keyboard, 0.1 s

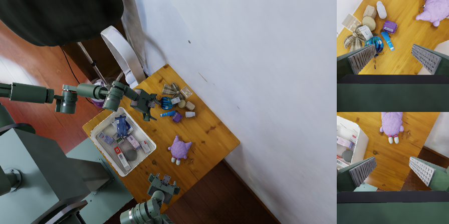R -7 1067 -27, 11 97 23, 90 0 -43, 77. L -58 1137 329, 43 90 -6, -25 5 -97, 83. Camera 1239, 0 96 28, 100 0 0

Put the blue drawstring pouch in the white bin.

R> z2 L> d8 f7 w25 k1 q5 l1 z2
